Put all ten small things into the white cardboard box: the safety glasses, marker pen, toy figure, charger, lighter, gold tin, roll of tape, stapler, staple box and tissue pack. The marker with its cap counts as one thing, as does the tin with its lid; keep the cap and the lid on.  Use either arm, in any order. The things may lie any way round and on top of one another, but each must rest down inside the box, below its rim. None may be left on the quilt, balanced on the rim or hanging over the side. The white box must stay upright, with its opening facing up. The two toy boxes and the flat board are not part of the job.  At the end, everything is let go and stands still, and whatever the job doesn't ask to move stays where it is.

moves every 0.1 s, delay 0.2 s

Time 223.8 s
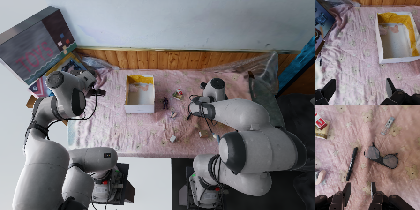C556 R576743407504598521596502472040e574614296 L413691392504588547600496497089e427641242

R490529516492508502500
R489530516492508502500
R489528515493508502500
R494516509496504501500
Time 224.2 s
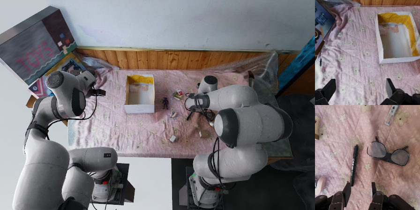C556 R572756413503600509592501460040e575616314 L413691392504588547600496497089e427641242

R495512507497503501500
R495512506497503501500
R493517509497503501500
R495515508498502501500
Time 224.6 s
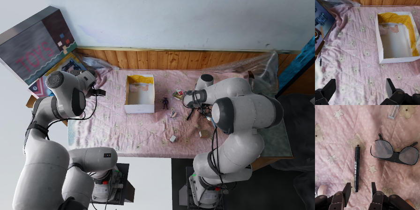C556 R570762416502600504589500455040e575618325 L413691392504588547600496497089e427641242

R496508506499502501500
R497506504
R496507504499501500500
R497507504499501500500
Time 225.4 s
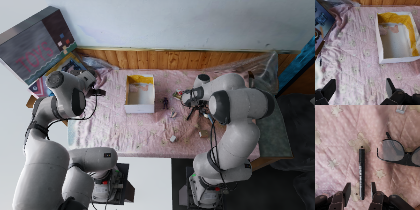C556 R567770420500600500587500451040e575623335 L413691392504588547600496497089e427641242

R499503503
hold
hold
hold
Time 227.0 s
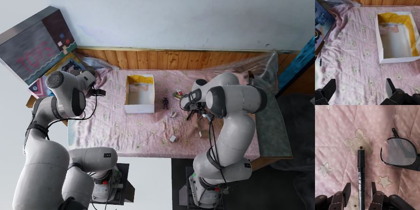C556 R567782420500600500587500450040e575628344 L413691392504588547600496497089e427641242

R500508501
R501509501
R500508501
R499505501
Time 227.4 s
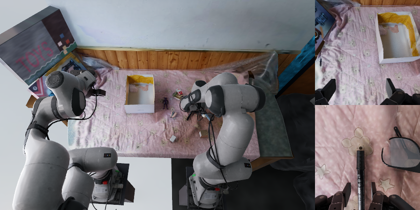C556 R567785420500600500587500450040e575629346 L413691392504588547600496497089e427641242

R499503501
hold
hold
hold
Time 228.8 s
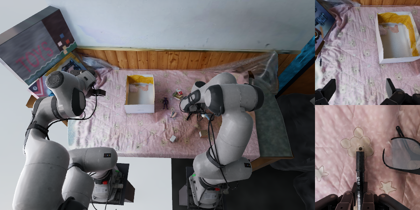C556 R566786420500600500587500450014e575630347 L413691392504588547600496497089e427641242

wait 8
R500493500
R500487500
R500472499
R500463497
R500475497
R500493496
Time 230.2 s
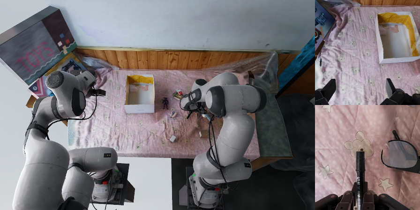C556 R567779421501600501587500450014e575628344 L413691392504588547600496497089e427641242

R499506498
R499502500
R499498500
hold
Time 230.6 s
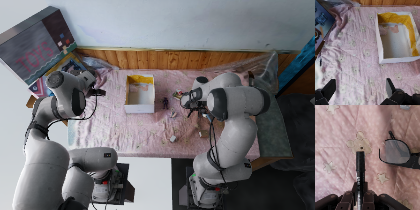C556 R567775420501600500587499450014e575625340 L413691392504588547600496497089e427641242

hold
hold
hold
hold
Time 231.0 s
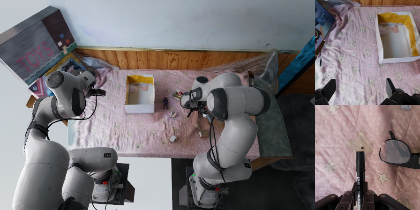C556 R566775420501600500587500450014e575625339 L413691392504588547600496497089e427641242

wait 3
R489495504500499500490
R478489507
R470485510500497500490
R471485510500496500490
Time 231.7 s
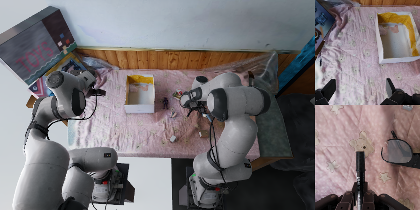C556 R564774421500600500587500451014e574625339 L413691392504588547600496497089e427641242

R473487511500496501490
R472487511500496500490
R470486511501496500490
R470487511501496500490
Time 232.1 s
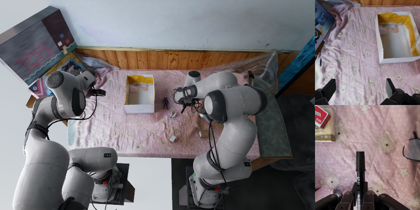C556 R551767426499600501590501457014e571624338 L413691392504588547600496497089e427641242

R472487510501496500490
R473487511500496500490
R471488512500496500490
R471488512500496500490
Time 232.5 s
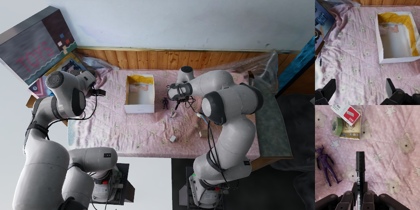C556 R537760431499600502593502464014e568625338 L413691392504588547600496497089e427641242

R471489512501496499490
R471488511501496499490
R470490512501496500490
R470490513500496500490
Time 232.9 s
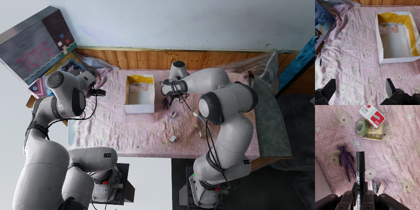C556 R526755435498600503595503469014e566626340 L413691392504588547600496497089e427641242

R470492513500496500490
R468492512501496499490
R469493512501496499490
R469494512501496500490
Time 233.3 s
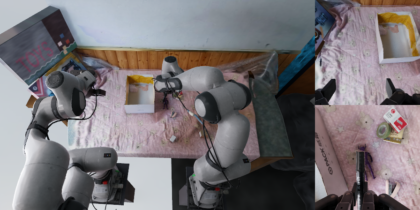C556 R513751440497600504597504475014e562628343 L413691392504588547600496497089e427641242

R469495514500496500490
R470496514501495500490
R468497513501495499490
R468498513501495499490
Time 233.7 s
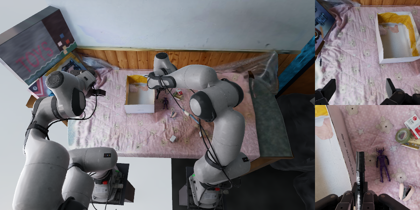C556 R498748445496600505598504483014e557633348 L413691392504588547600496497089e427641242

R468500513501495499490
R468501514501495500490
R468503513501495500490
R468504514501494500490
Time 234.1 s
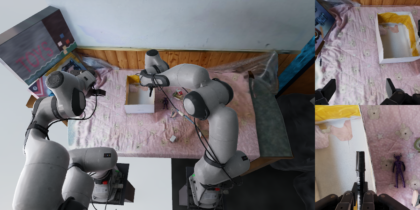C556 R485747450496600506600505491014e552640353 L413691392504588547600496497089e427641242

R468508513501493500490
R469512513501493500490
R472518512501494500490
R474522511502494499490
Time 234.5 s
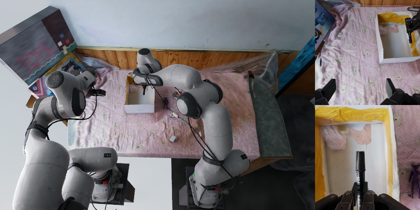C556 R472749455494600507600506501014e546650358 L413691392504588547600496497089e427641242

R480527509501496499490
R484530508
R492534507
R496535505
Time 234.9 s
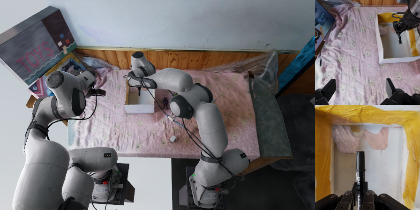C556 R463760458494600507600506507014e540661363 L413691392504588547600496497089e427641242

R498531503
R498519503
R499515502
R499516502
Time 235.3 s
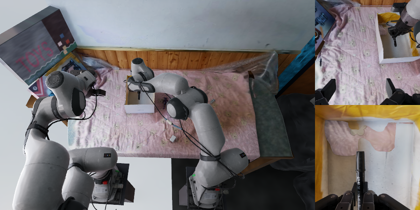C556 R462772459494600507600506507014e537669365 L413691392504588547600496497089e427641242

R500519502
R499516502
R499510502
R499508502
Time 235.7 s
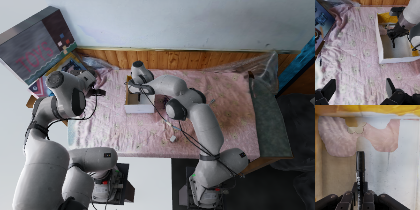C556 R461778459494600507600506507014e537672366 L413691392504588547600496497089e427641242

R500509502
R500510502
R500509501
R500508501
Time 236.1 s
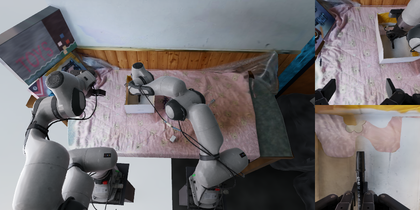C556 R461781459494600507600506507014e536674366 L413691392504588547600496497089e427641242

R500505502
R500502502
R499501502
R500502501
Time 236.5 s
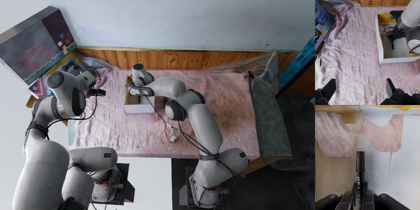C556 R461783459494600507600506507014e536675366 L413691392504588547600496497089e427641242

R500502501
R500502501
R500502501
R500502501
R500502501
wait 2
R500500500501500500531
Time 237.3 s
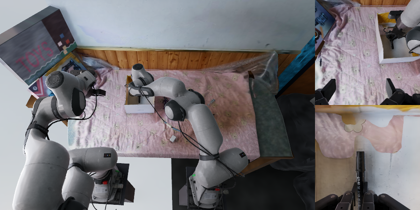C556 R461783459494600508600505507014e536675366 L413691392504588547600496497089e427641242

R500500500500500500531
R500500499500500500531
R501500500500500500522
R501500500500500500513
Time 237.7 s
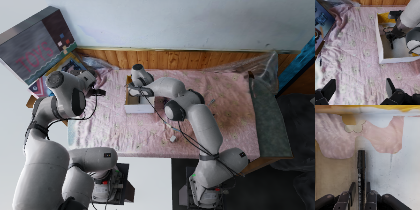C556 R461783459494600508600505507032e536675366 L413691392504588547600496497089e427641242

hold
hold
hold
R500487499
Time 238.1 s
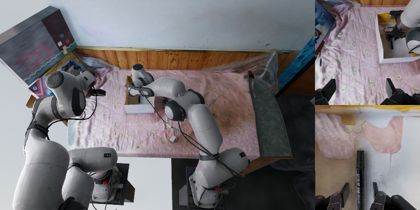C556 R461783460495600508600505507046e536675366 L413691392504588547600496497089e427641242

R500474499
R502455498
R504446497
R520449497
R534456496499502500500
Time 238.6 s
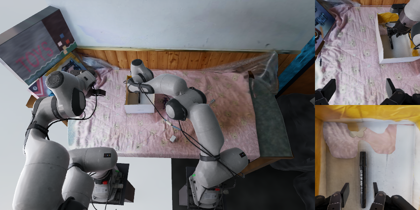C556 R462766460495599509600505507046e538665364 L413691392504588547600496497089e427641242

R539474497499504501500
R532486496499504501500
R529496496499503501500
R532496497500504500500
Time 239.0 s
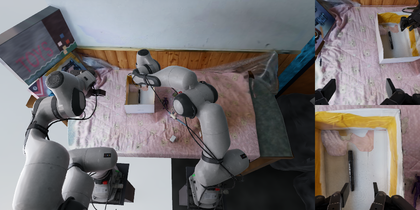C556 R475753459495600508600505503046e545652360 L413691392504588547600496497089e427641242

R535495498500504500500
R533498496499504500500
R532501497499504501500
R534501498500504501500
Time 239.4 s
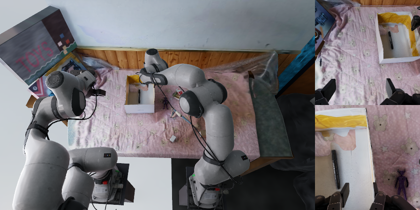C556 R488751458496600507600504497046e551645357 L413691392504588547600496497089e427641242

R534500497500504500500
R533500496499504500500
R532501497499504501500
R533501498500504501500
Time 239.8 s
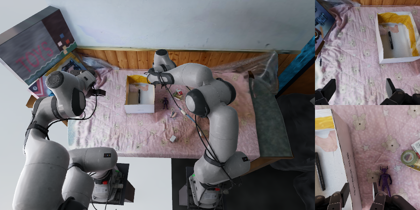C556 R503751457497600507599504490046e557639354 L413691392504588547600496497089e427641242

R534502498500504500500
R532502497500504500500
R532503498500504500500
R534503497500504500500
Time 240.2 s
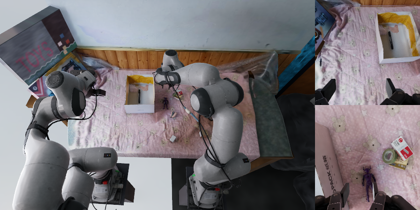C556 R517752456497600506598504483046e562635352 L413691392504588547600496497089e427641242

R533503497499504500500
R532504498499504501500
R532505499500504501500
R533505498500504500500
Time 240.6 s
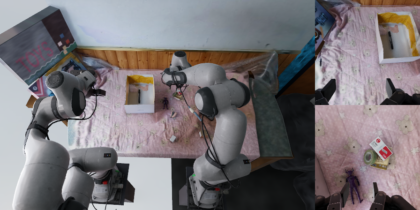C556 R534753455498600505597504476046e566633350 L413691392504588547600496497089e427641242

R532505497500504500500
R531505497499504501500
R532507498500504501500
R533507498500504500500
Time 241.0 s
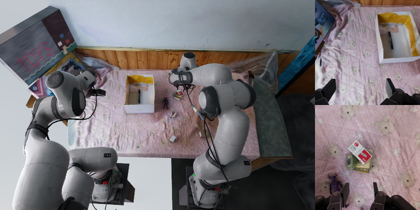C556 R548756454498600505595504469046e570632349 L413691392504588547600496497089e427641242

R532507498500505500500
R531507498499505500500
R532508498499505500500
R532509498499506500500
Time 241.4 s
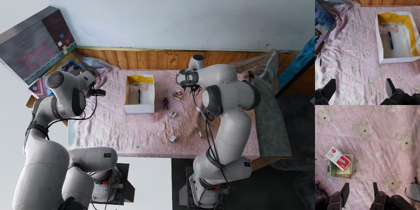C556 R562759453499600504592503462046e574631349 L413691392504588547600496497089e427641242

R531509499500506500500
R532508500500507500500
R531508499499507500500
R532509499499508500500
